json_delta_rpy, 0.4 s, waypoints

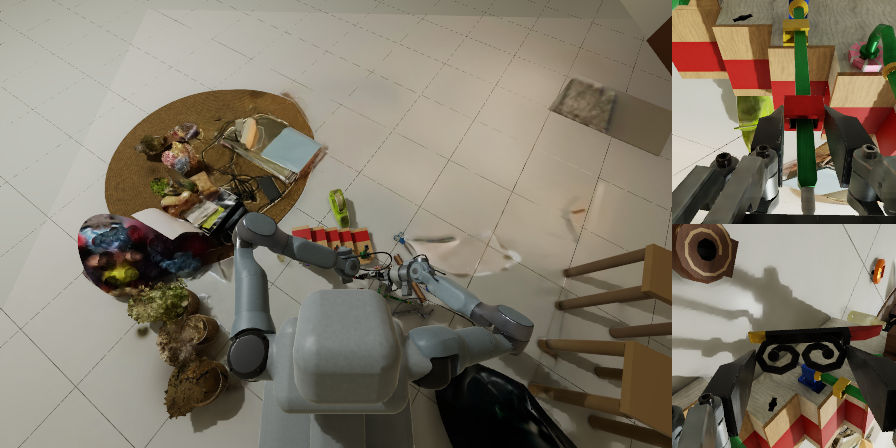R 322 -130 171, 10 73 -67, -6 68 73, 60. L 434 -1 239, 48 10 -87, -20 98 -1, 25. Camera 27 25 1453, 41 -1 -91, 0 -100 2

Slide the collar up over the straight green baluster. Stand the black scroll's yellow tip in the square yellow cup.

{"right": {"position": {"x": 85.2, "y": 62.8, "z": 23.3}, "rotation": {"roll": 29.4, "pitch": 3.1, "yaw": -3.9}, "grip": 0.20}, "left": {"position": {"x": 0.5, "y": -2.4, "z": 39.7}, "rotation": {"roll": -0.2, "pitch": -0.1, "yaw": -0.3}, "grip": 0.00}}
